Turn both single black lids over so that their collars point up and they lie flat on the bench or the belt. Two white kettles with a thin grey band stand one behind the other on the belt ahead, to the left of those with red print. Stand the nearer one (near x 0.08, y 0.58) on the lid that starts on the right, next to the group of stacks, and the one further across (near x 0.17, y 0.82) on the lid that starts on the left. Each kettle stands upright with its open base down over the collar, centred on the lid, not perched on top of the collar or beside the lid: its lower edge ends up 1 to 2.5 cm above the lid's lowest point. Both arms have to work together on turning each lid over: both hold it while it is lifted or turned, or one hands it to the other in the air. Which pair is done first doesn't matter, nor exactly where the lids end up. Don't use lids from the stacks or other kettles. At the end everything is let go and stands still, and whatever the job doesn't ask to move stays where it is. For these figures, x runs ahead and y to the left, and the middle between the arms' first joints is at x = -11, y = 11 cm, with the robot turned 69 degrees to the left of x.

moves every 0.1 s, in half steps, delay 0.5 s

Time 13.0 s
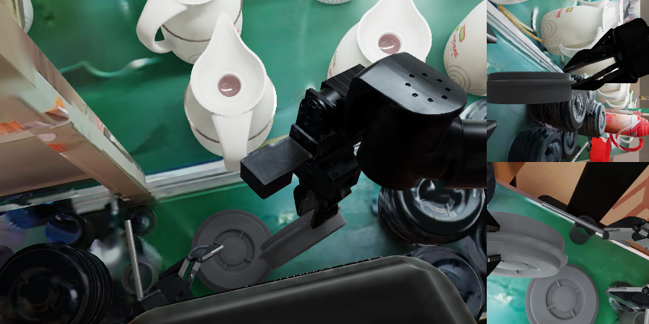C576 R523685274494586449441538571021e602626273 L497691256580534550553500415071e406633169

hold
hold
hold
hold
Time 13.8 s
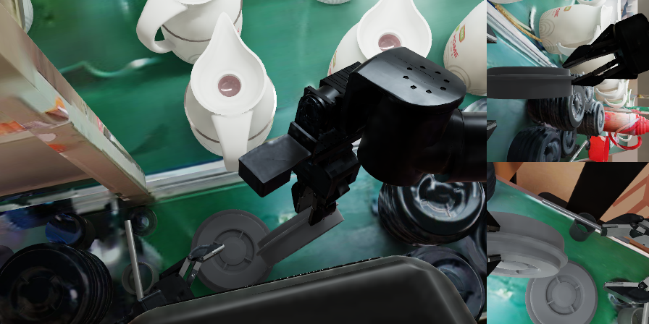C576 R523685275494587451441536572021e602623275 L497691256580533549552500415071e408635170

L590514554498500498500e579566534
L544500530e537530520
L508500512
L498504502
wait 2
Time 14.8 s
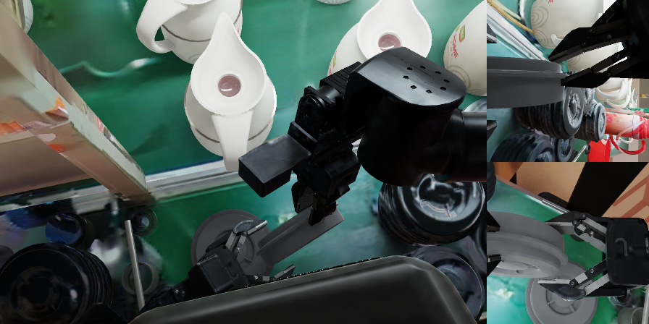C576 R523685275494587451441536572021e602623275 L513696266581534548552499415071e421646175

L500500500500500500460
L500500500500500500460
R500500500498500500540 L500500500
R500500500498500500540 L500502500
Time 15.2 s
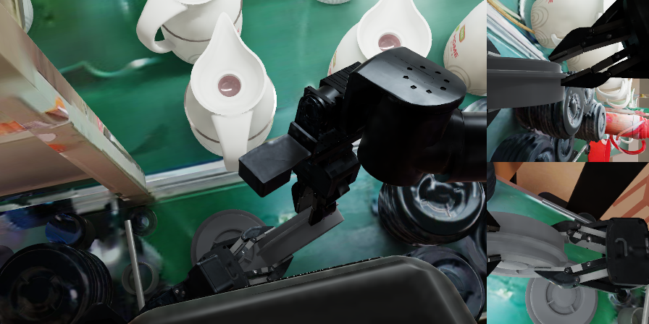C576 R523685275494587451441536572021e602623275 L513696266581534548552499415042e421646175

R500500502500500500540 L500502500
R498500500500498500540 L500502500
R500500500500498500537e500484512 L492500501
R500500500500500500525e502482512 L482502499498498498490
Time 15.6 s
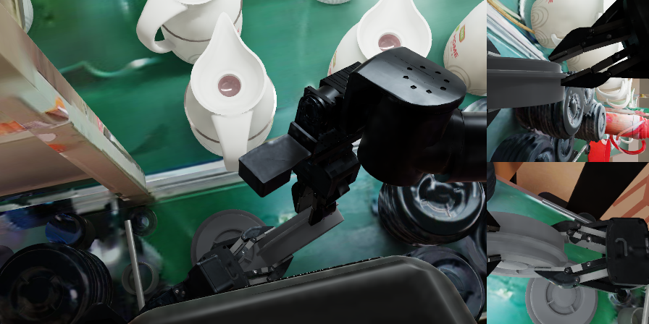C576 R523685275494587451441537572026e602623275 L513696266581534548552499415042e421646175

R503500507502500500510 L474502500496496499490
L474504500494496499490
L476500500494494499490
L476500500494494499490
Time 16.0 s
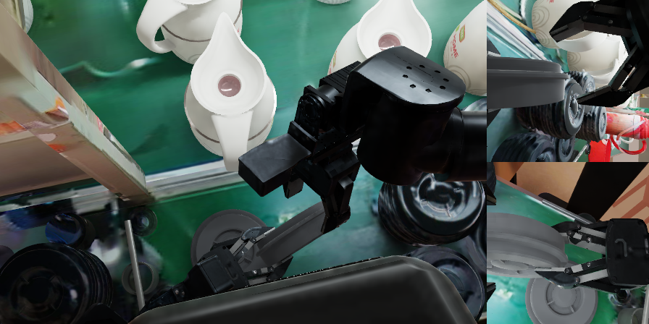C576 R523685275494587450441537572078e602623275 L513697265581534548552498415042e421646175

L476498500492492497490
Re500486510 L473498502490490498490
Re500486510 L474498500488488498490
R501498504 L476496500487488496490
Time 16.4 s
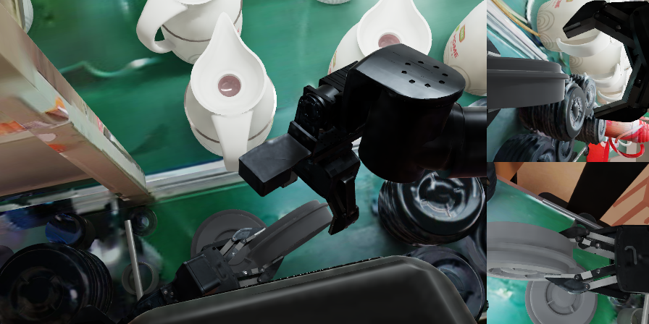C576 R523685276494587451441536572096e602621276 L509697265580534549554495416042e419645174

L476496500485486495490
L475494502483484495490
L476492500483484495490
L476492500483484495490
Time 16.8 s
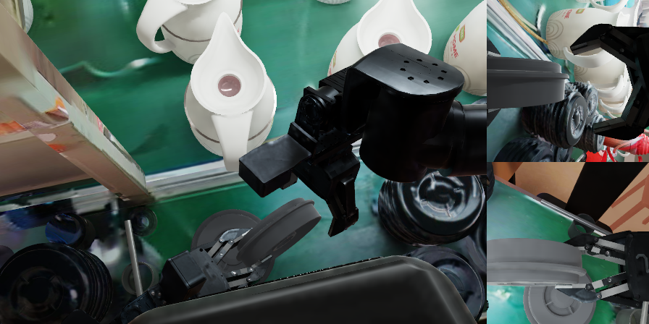C576 R523685276494587451441536572096e603620277 L504697265577537552560487421042e418643171

R498504498 L476492500483484495490
R498506498502498500500 L477492502483482495490
R495510495507496505500 L477490502483482495490
R491514492511492508500 L477490502483484493490
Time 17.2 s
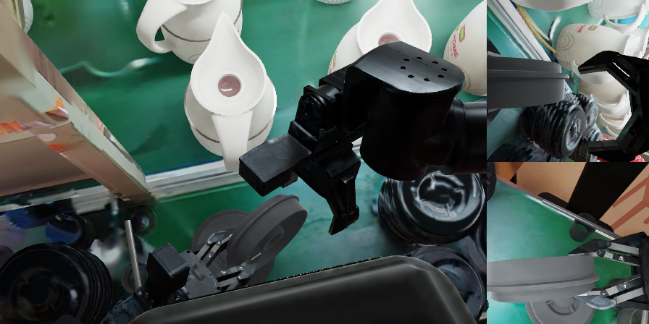C576 R523685276494587451441536572096e603620277 L500696265574540555566476429042e417641168

R492520486513490508500 L475492502483484493490
R488522486514490511500 L475494502483482495490
R489524484514488511493 L475492502483482495490
R491524484514488511493 L475490502483484495490
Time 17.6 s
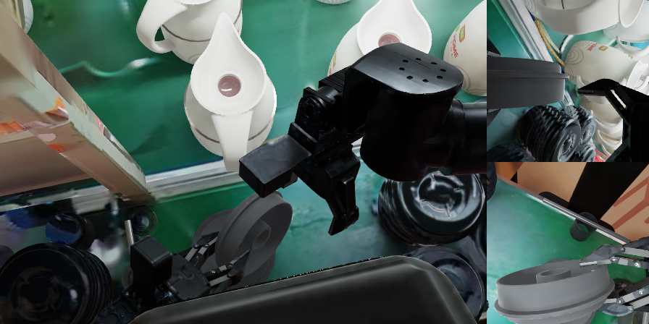C576 R522685276493588452440534572096e603620277 L496695265569545557572464441042e418639164

R491524482512490510493 L473492504483484495490
R491524484512490510500 L475492504485482495490
R491524484514488511500 L475492502485482495490
R491524484514488511500 L476492500483484495490
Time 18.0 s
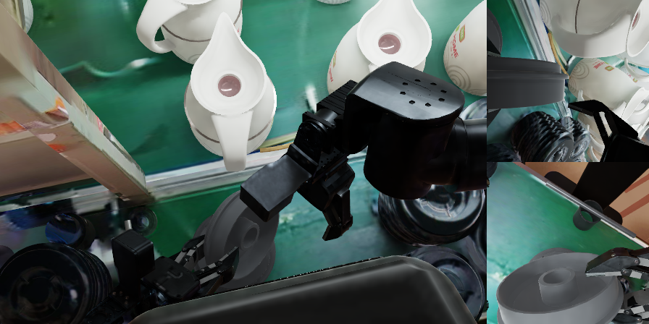C576 R520690275489592463432520570094e604621275 L491693264564550559577452457042e421638161

R491524482512490510494 L473492504483484495490
R491524482512490510494 L473492506483482495490
R491524482514488511494 L473492504483482495490
R491524482514488511500 L473492502483482495490
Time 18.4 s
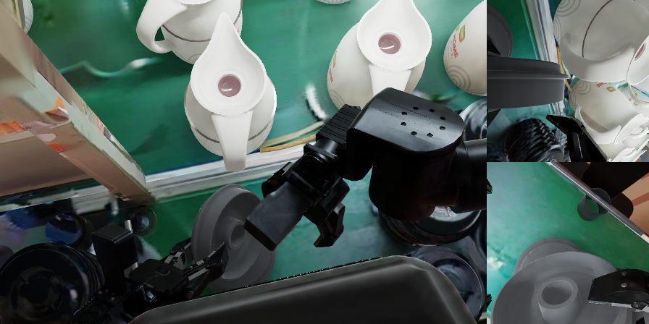C576 R517694273484595472426508567088e606622274 L487692264559555559579446471042e424638159

R491524482512490510500 L473492504483482495490
R491524482512490510500 L473492504485484495490
R491526484514488511494 L473492506485484495490
R491526484514488511494 L473494504483482495490
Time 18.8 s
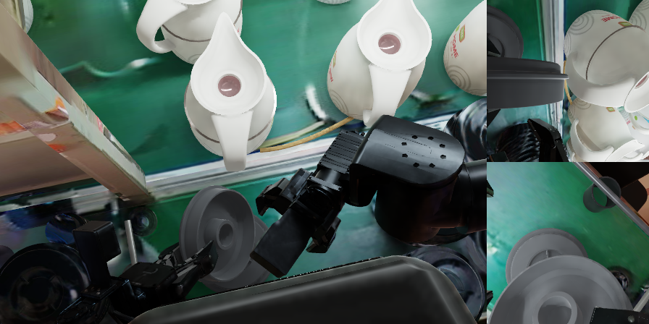C576 R515699271478596482421494561082e607623271 L483691264555561557579439489042e428640158

R492526485513490508494 L473494506483482495490e499506508
R492524485513490508500 L473496504485484495490e485502508
R494516487507494505500 L479500503490490498490
R494516485505494505500 L484500501490490498490
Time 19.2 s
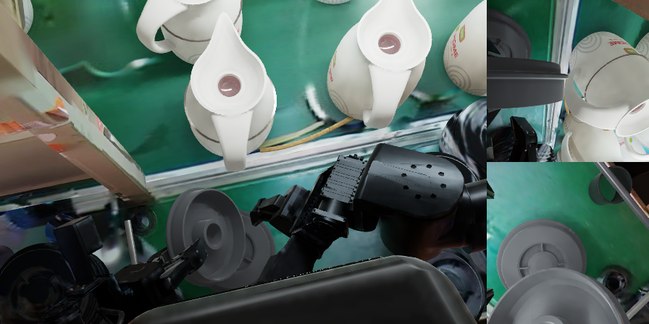C576 R512703269471595491417480553080e608624269 L479689264551566555576436506042e434642158

R490516490511492508500 L482496501488488498490
R494516487509494508500 L481496503490490498490e481496503
R494514487507494507495 L483498503490490496490e475494504
R494514489507494505495 L486500498488492498490
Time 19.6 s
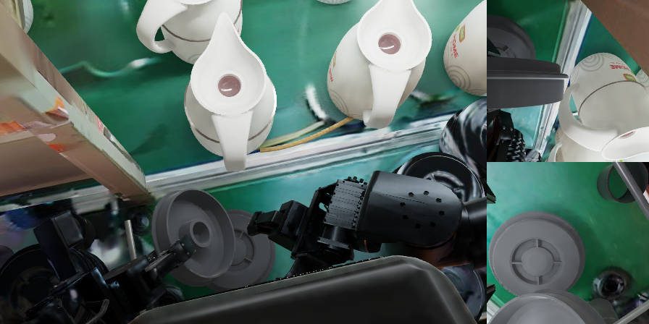C576 R510707267465594499416469544074e609625267 L475688264548570552572434522042e435643159

R495516491507494505500 L490498498490492498490
R493512491505494505500 L490498500492494497490
R495512491506496503500 L490498500492494497490
R493510493505496505500 L486500502494492499490
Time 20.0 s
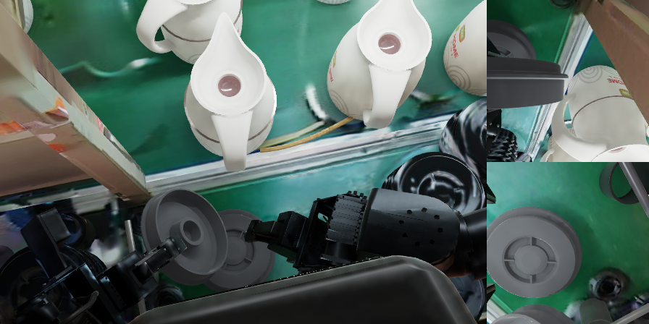C576 R508710266460591504416462538073e609627266 L471687264546573550569435533042e434643160

R495510491503496505500 L489498502494494499490
R497508493504496503500 L490498500494494499490e488496502
R497508491504496503500 L491498503496494499490e486496500
R495506493 L494500497494496499490
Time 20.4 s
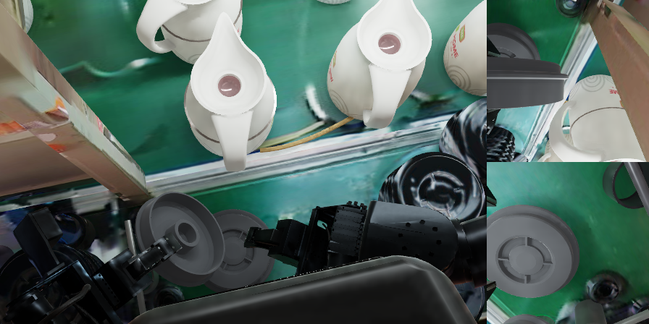C576 R507712265456590507416457532069e609627265 L470687264545576547565436541042e432643160

R497506493502498502500 L498500498
R495504495504498503494 L496500499496498499490
R497506493504498503494 L496500499
R497504493 L494500499496498499490
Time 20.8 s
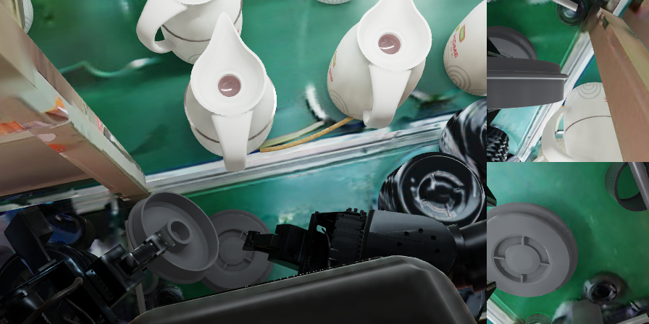C576 R507714265453588509416453528069e608628265 L467686264543577546562437547042e431643161

R497506493502498502500 L494500499496496499490
R497504495 L494500501
R497504495502498502500 L494498501496496499490
R495504495504498503500 L494498501496496497490
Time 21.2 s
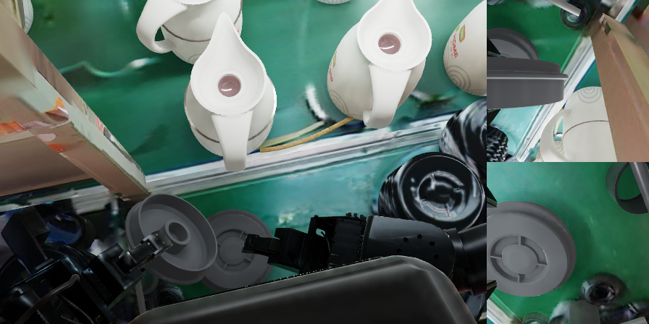C576 R506715264452587510417451526066e608629264 L467686264543578545561438549042e430643161

R497506493 L494498501498496498490
R497506493502498502500 L492500501496496499490
R496504497 L494500501
R497504495502498502500 L494498501498496500490
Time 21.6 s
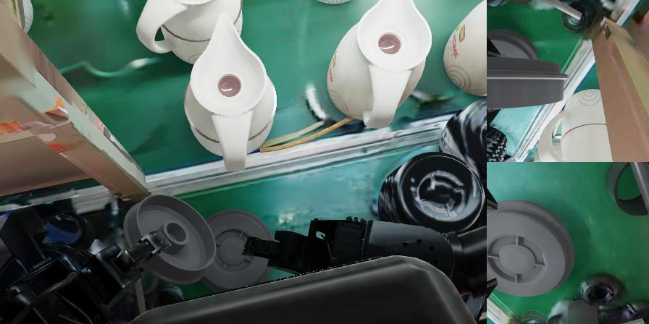C576 R506716264451586511417449524064e608629264 L466686264543579543560439552042e430643161

R497502495 L496500499
R499502494
R497502495
R497500495
